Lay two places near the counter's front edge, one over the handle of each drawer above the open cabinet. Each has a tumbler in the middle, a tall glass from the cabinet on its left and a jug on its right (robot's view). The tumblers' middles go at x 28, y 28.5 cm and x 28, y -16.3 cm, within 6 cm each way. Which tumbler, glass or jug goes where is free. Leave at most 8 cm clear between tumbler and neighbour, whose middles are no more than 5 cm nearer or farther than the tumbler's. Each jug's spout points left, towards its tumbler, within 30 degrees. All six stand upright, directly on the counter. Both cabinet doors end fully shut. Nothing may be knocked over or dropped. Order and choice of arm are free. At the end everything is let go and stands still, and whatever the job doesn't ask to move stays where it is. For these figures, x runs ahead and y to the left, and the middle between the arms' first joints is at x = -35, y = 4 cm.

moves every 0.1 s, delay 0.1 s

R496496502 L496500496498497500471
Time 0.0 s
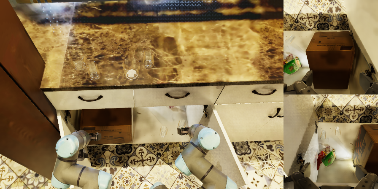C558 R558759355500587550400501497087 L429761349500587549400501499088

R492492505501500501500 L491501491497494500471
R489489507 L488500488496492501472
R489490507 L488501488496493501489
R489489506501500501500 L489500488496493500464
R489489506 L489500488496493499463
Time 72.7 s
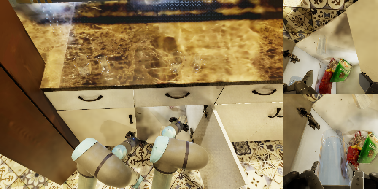C558 R567850407542570558419500558059 L496851381540570559417500557087

R498486495500499500490
R497485494
R497485495
R497485494500499500490
R497485494
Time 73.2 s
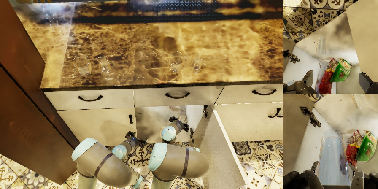C558 R566843405541570558418500557059 L496851381540570559417500557087

R497485494500498500490
R498486495
R498486495
R498486495500499500490
R497485495
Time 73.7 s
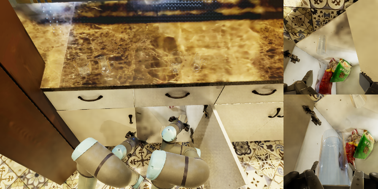C558 R565836402540570559417500556059 L496851381540570559417500557087

R497486495
R497486495500499500490
R497486494
R496485494500498500490
R497486495
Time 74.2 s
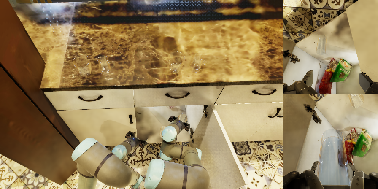C558 R564829400539570560416500554059 L496851381540570559417500557087

R497486495
R498486495500499500490
R497485495
R497485495
R498485495500499500490
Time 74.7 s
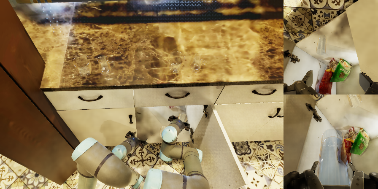C558 R562822398538570561415500553059 L496851381540570559417500557087

R497484495
R497485496500498500490
R497486495
R498485496
R498485496500499500490
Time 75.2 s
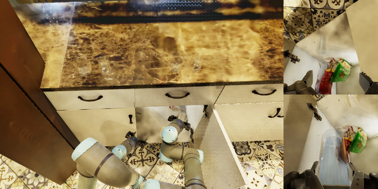C558 R561816395537570561414500551059 L496851381540570559417500557087

R497484496
R497485496
R497484496500499500490
R497484496
R497484496500498500490
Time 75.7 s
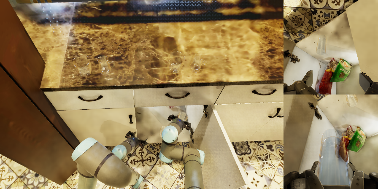C558 R559809393536570562414500550059 L496851381540570559417500557087

R497485496
R498485496
R498485496500499500490
R497484496
R497484496
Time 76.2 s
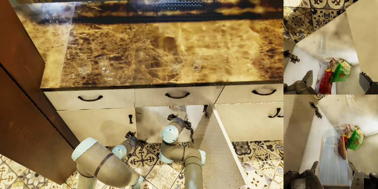C558 R558802391535570562413500549059 L496851381540570559417500557087

R497484497500499500490
R497484496
R497484496500498500490
R497485496
R498485497
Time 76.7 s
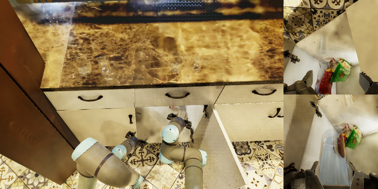C558 R557795389534570563412501547059 L496851381540570559417500557087

R498485497500499500490
R497484497
R497484497500498500490
R497484497
R497484496
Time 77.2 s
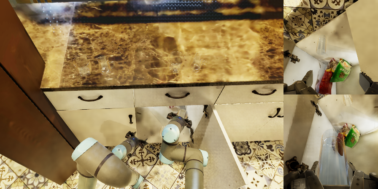C558 R555788387533570563411501545059 L496851381540570559417500557087

R497485496500499500490
R497485496
R497485497
R498484497500499500490 L503505501500499500500
R497484497 L507509503500498500500
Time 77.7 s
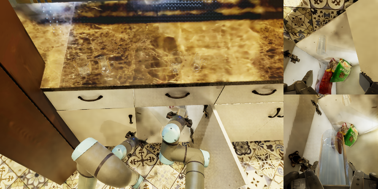C558 R554781385532570564410501544059 L496852381540570559417500556087

R497484497500498500490 L510512505500497500500
R497484498 L510512506
R497484497 L510513506500497500500
R497484497501499500490 L510512505
R497484497 L510512505500497500500
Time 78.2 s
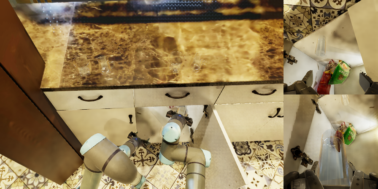C558 R553774384531570564410501543059 L500857383537571560415500553087

R497484498500498500490 L509511505
R498484498 L510512505500497500500
R497484497 L511512505500497500500
R497484497500499500490 L511512505500496500500
R497484497 L511512506501497500500
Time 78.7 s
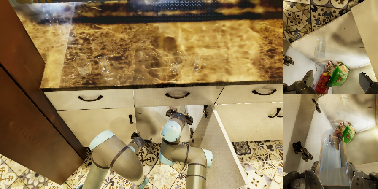C558 R551767382530570565409501541059 L504863385534571561413500549087

R497484498 L510511505501497499500
R497484498500499500490 L511512505500497499500
R496484498 L510512505500496500500
R496484497500498500490 L510512505500497500500
R496484498 L510511504500497500500
